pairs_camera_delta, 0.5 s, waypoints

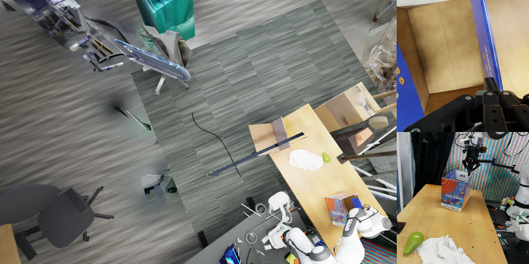R 1147 629 1675, 0 21 98, -100 3 0, 0. Camera 2015, 0 -19 -98

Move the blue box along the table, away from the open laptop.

position x=-6 y=+0 z=-8 rotation rx=+0.5 ry=-0.6 rz=-4.2 grip=+40
